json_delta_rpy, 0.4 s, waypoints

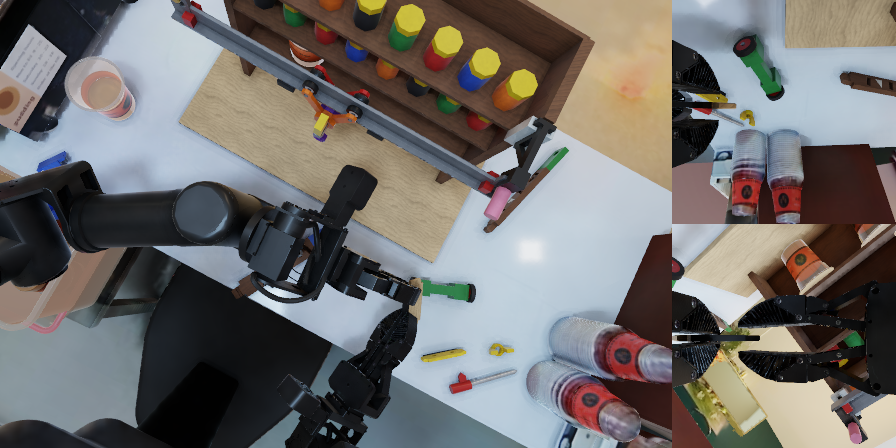R 304 -244 148, 99 -14 -2, -7 -59 81, 6. L 342 -217 172, 12 -81 -57, -7 -58 81, 23. Camera 303 -47 840, 12 -4 -99, 47 -88 9

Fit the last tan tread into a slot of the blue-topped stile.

{"right": {"position": {"x": 0.0, "y": 0.1, "z": -0.1}, "rotation": {"roll": 0.0, "pitch": 0.0, "yaw": 0.1}, "grip": 0.00}, "left": {"position": {"x": 2.2, "y": -15.4, "z": -11.5}, "rotation": {"roll": 0.1, "pitch": 0.1, "yaw": 0.0}, "grip": 0.21}}
